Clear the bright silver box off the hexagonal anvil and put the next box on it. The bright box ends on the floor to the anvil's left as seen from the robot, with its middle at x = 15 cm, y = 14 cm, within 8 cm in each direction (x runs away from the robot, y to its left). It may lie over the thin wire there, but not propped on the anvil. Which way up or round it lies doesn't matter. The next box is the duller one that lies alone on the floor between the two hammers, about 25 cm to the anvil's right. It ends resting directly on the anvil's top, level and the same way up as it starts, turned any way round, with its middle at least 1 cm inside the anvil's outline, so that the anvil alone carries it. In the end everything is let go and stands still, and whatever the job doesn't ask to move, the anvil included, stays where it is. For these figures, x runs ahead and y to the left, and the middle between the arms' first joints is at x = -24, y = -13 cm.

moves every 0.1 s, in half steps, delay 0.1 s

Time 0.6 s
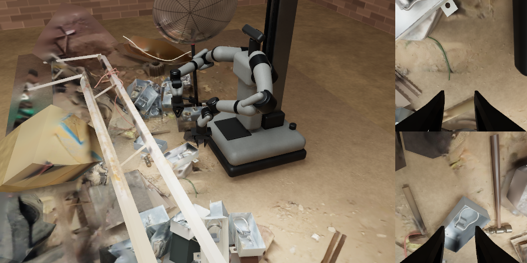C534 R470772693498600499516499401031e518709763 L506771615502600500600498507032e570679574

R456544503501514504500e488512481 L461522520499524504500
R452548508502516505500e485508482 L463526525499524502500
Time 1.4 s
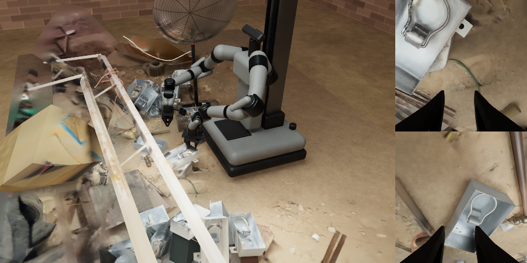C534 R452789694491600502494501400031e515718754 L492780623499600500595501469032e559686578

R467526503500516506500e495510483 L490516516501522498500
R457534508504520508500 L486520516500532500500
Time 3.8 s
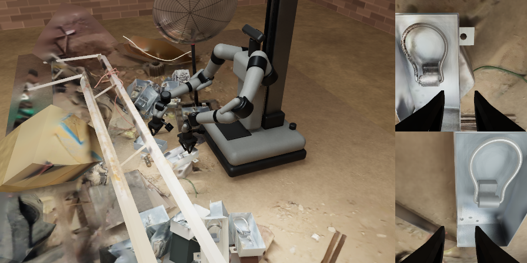C534 R434804695480598508459499409031e513729740 L486788629501600500563499422032e549691584

R499500504
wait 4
R495514507 L492512497
R491526514 L487526495
R491544512501500498500 L486544497501498498500
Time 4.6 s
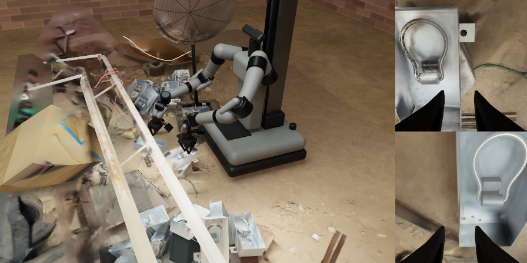C534 R433808698480598509457499410031e513729739 L484790627499600498563499422032e548692585

R493552502499500497500 L495560502
R497544490 L504558508
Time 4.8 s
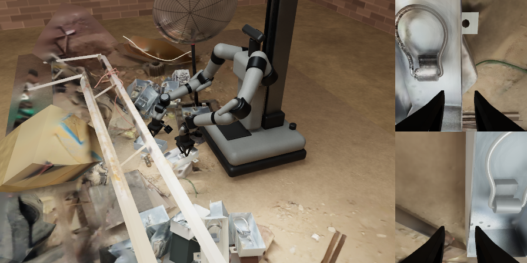C534 R432814700481598510456500410031e512729736 L482795626500600498563499423032e546695587

R500536487497498497500 L507546509
R500522487 L503530510
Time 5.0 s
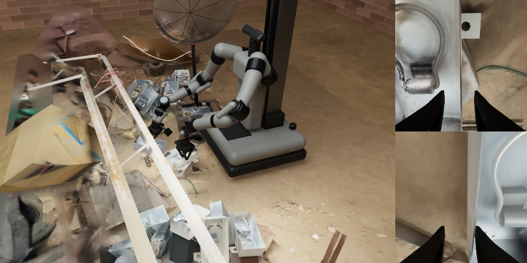C534 R432818699482598509456500410031e511730733 L483800627501600499563499423032e546698588

R498512489 L504520508
R498502489498496499469 L504510506503498499468
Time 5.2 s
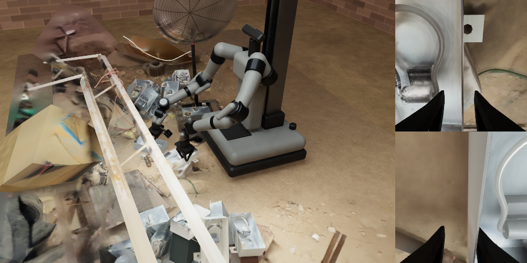C534 R432819699482598509456500410031e510730732 L483801627501600499563499423032e545699589

R499498491498496499469 L504506506503498499468
R500498494500498500484 L503506503503498499484
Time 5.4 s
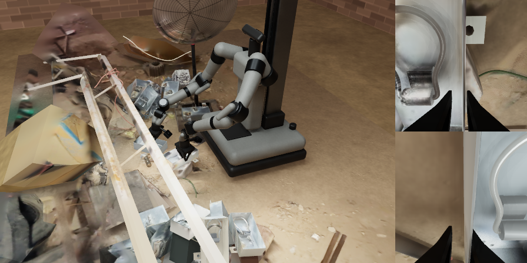C534 R431819698482598508457500410002e510730731 L483802627501600499563499423002e545699589

L503504503
L503504503
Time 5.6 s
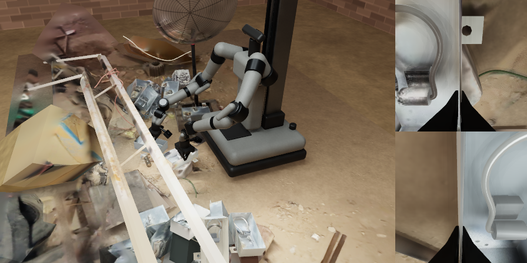C534 R431819698482598508457500410002e510730731 L483802627501600499563499423002e545700589

L505504504
R503482497 L503492503
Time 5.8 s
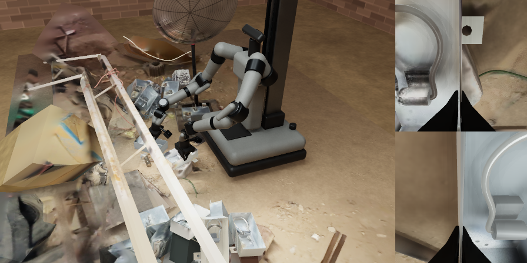C534 R431819698482598508457500410002e510730731 L483802627501600499563499423002e545700589

R503464497 L504480501
R512428479 L511452487
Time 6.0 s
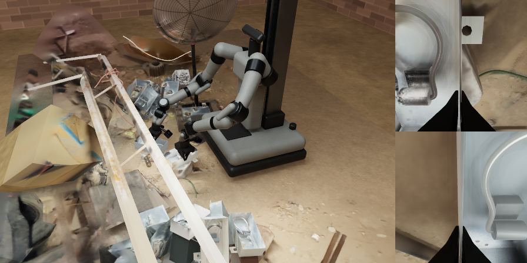C534 R434818698484598510457502410002e512730734 L483801628501600500564500423002e546699588

R519400464 L513426475
R530392447496498505499 L508410450
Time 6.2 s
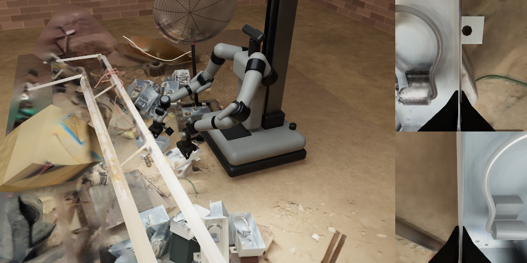C534 R436808695483598510457502410002e514730739 L487796627503600502564500423002e548695585

R543402445 L509412433496500505498
R533440463 L511444451
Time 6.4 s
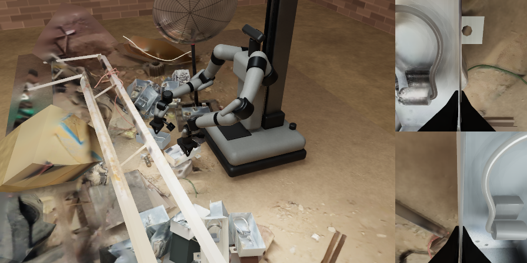C534 R440797689481598509457500410002e516730742 L487788620501600501564500423002e552689582

R514472484 L504472476
R505488498 L501482498
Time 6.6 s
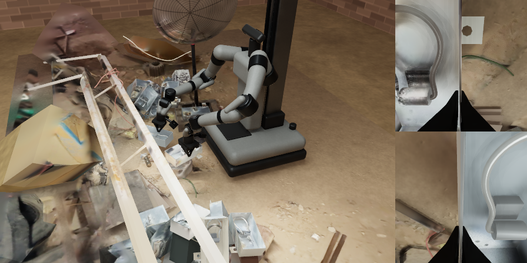C534 R442795687482598509458500409002e517730744 L489787616502600499565498424002e554686581

R503484492e489480513 L499480504
R499478485e485476512 L496480499
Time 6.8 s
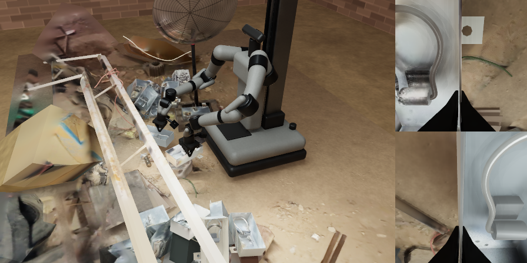C534 R443795688483598510457502410002e517729745 L489786617502600500564499423002e554686580

R497474486 L496480494
R491474488 L495480496
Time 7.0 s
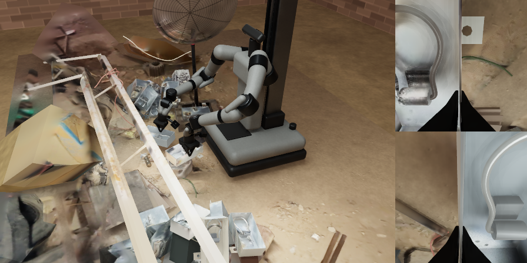C534 R444795687483598510458502409002e516727746 L490786616502600500564498423002e554686580

R494476487 L496480499
R496482488 L496482501
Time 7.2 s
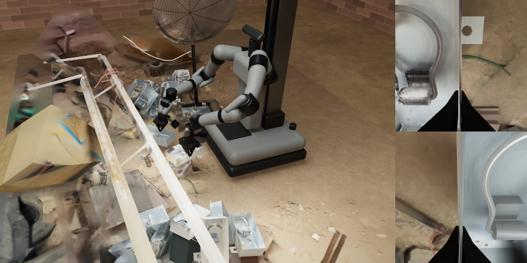C534 R444794687483598509458501409002e516727746 L490785616502600500564499423002e555685580

R495484490e487480506 L495484502
R495486492e487480506 L493486502
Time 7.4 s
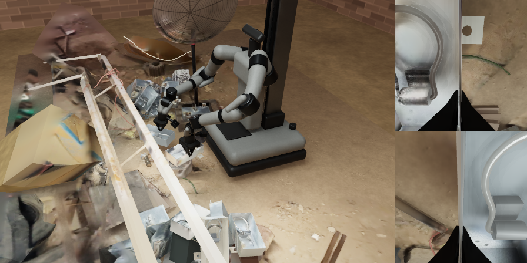C534 R444793687483598510457501410002e515726746 L490785615502600500564498423002e555685580

R490484492 L493486502
R489486494 L493486502
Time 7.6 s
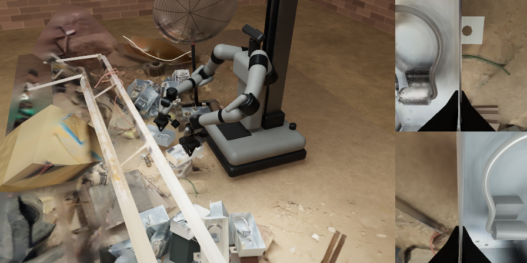C534 R445793687483598510458502409002e515725747 L490785615502600500564498423002e555685580

R490486492 L493486502
R491488495 L495488502
